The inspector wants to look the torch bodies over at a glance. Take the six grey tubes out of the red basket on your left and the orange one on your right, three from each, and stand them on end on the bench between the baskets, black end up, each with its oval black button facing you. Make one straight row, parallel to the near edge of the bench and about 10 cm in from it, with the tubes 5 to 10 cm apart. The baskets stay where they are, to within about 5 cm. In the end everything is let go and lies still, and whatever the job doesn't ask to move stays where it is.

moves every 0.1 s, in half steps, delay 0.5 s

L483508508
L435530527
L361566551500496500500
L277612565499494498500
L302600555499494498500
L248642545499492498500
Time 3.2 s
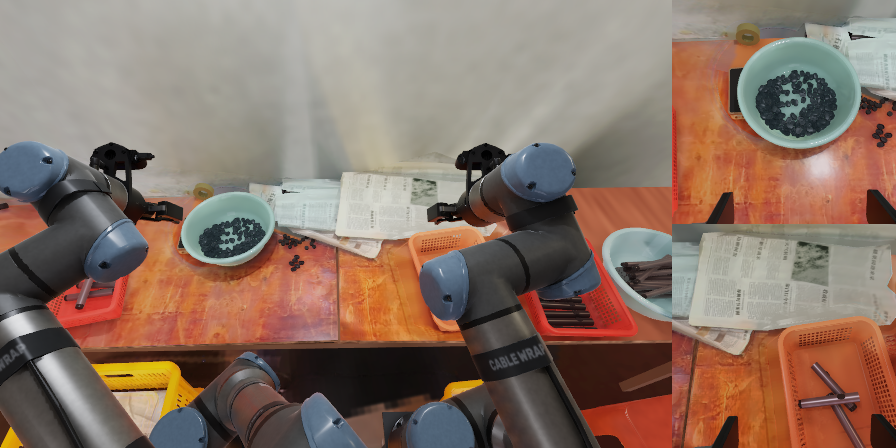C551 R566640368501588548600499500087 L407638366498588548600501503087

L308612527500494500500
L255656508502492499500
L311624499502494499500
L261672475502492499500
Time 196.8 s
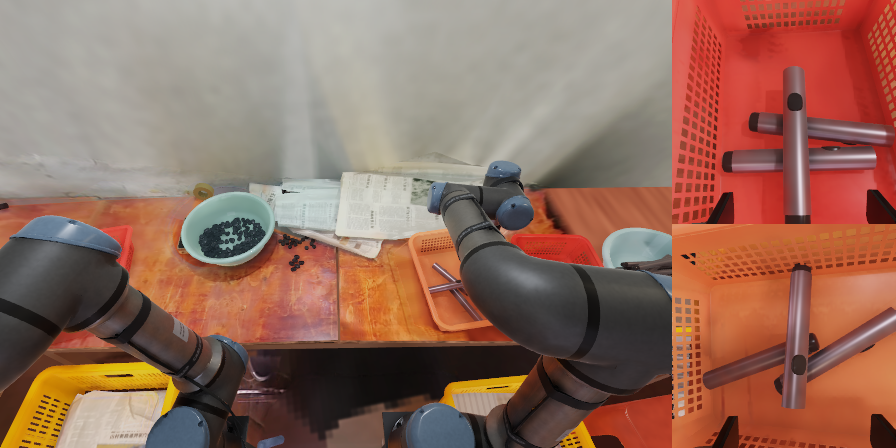C551 R598717382507596473491527596087 L309724365492586551599500515087

R475506492531494472500
R486502496519496485500
R493500498509498492500
hold
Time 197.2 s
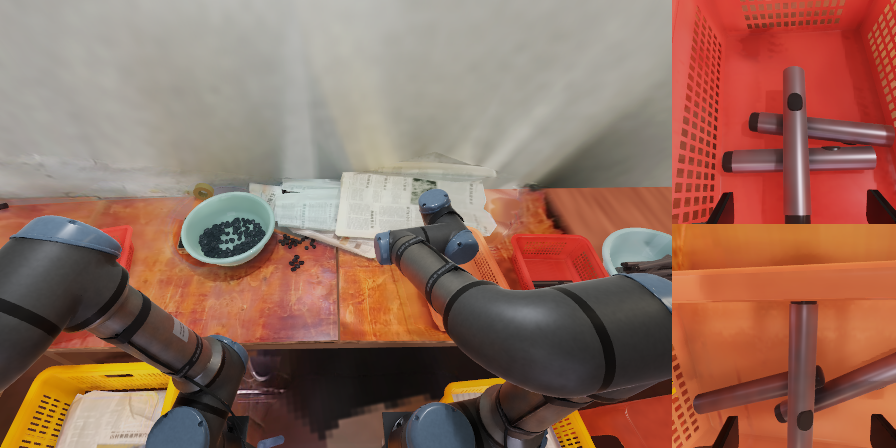C551 R588723378544590492492513599087 L309724365492586551599500515087

hold
hold
hold
hold
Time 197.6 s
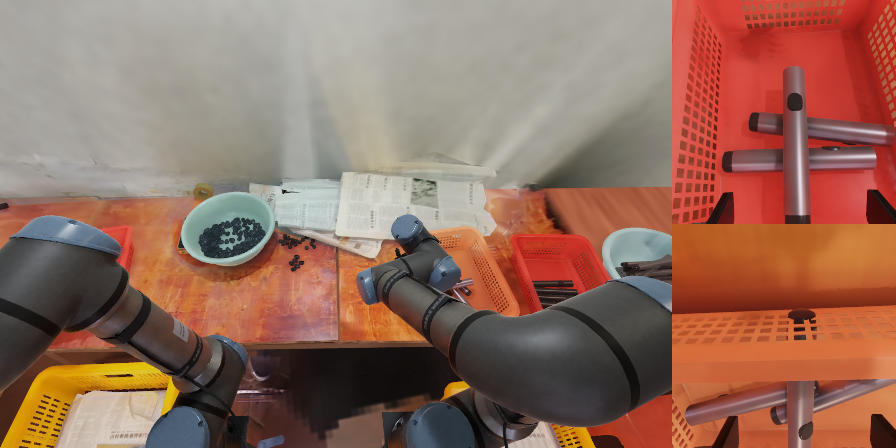C551 R585724377553585504491502600087 L309724365492586551599500515087

hold
R504500502497500503500
R511500504488504510500
R522498508473506524500
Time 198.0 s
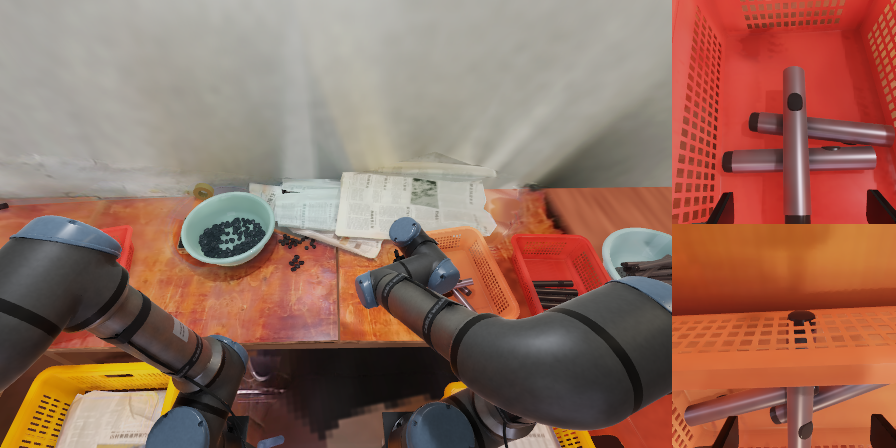C551 R585724377554584505490500600087 L309724365492586551599500515087

R533492512460510540500
R549482519451512557500
R567468526450512574500
R583452533455514588500
R598436539466514597500
R611424542480514599500
R615418541493514593500
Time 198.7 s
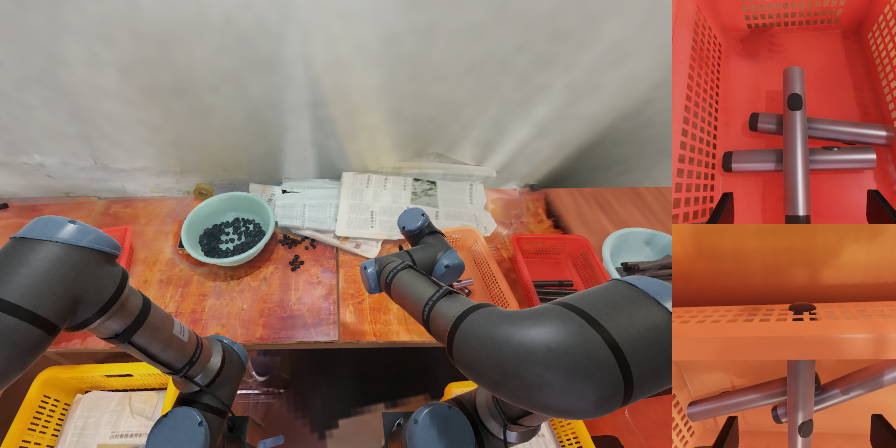C551 R587724378547588496492509599087 L309724365492586551599500515087

R609420536504514581500
R588436526508512561500
R561456518509508539500
R536474509506506523500
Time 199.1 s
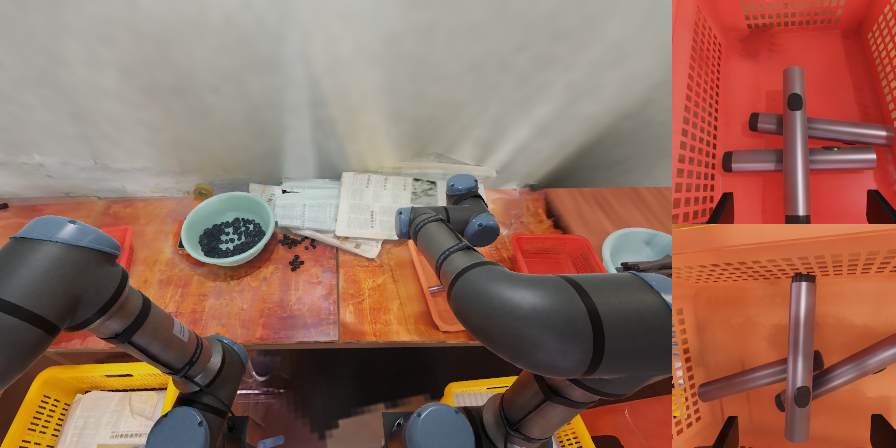C551 R596719382515596475491526596087 L309724365492586551599500515087

R519486505504504512500
R508492504502502506500
R504496502
hold
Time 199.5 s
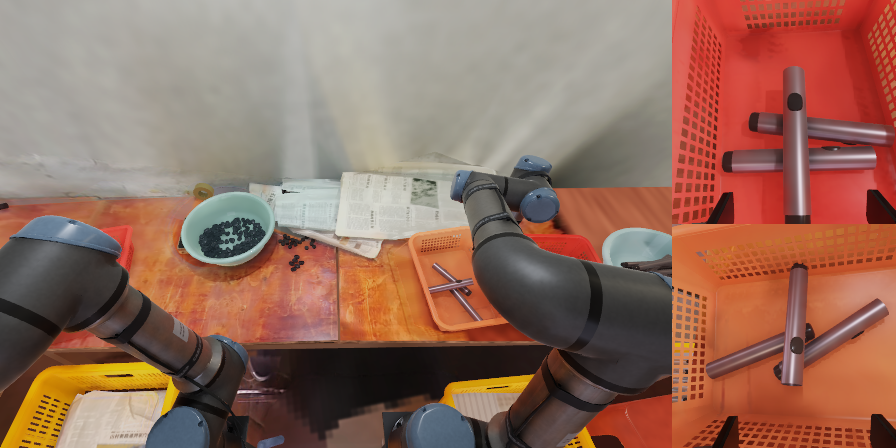C551 R610709386479594475488523597087 L309724365492586551599500515087

hold
hold
hold
hold
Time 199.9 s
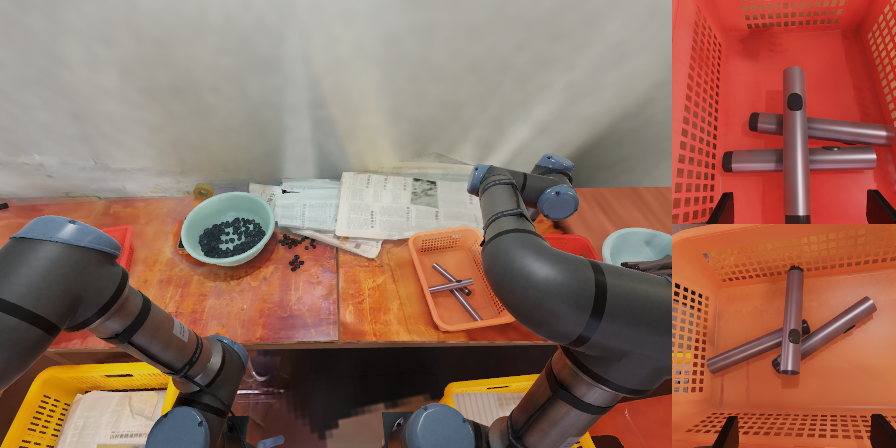C551 R612707387474594476488521597087 L309724365492586551599500515087

hold
R492506499499498496500
R472520494496496485500
R447540486492494468500
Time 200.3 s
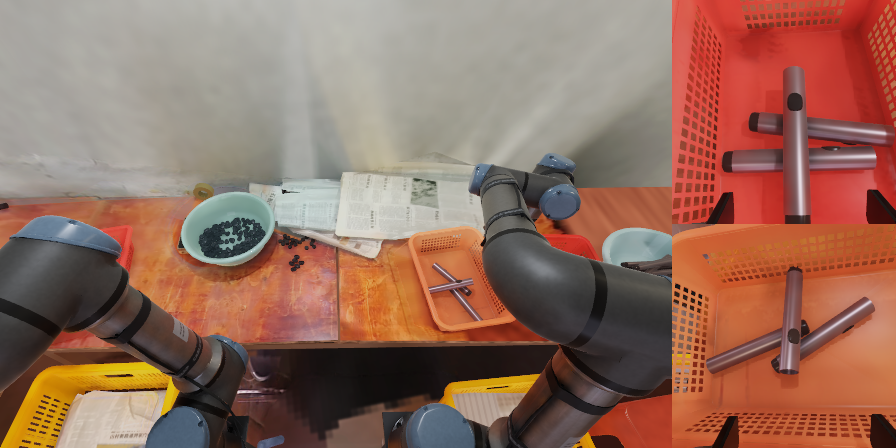C551 R612707387473594477488521597087 L309724365492586551599500515087

R421558476491490448500
R401570467495488427500
R393576460505486411500
R395572459519486402500
R402562461534486403500
R414548467547486408500
R429532473554486420500
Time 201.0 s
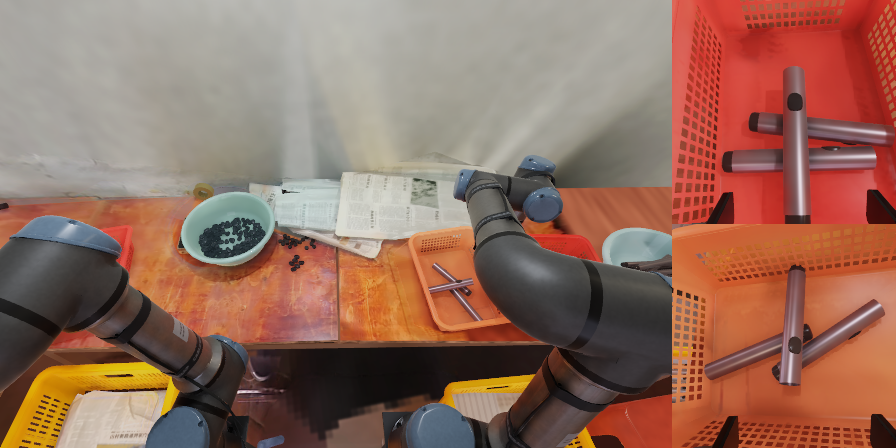C551 R605713385488595473489526596087 L309724365492586551599500515087

R445520480554486436500
R460510486546488455500
R475504492533492471500
R486500496520494484500
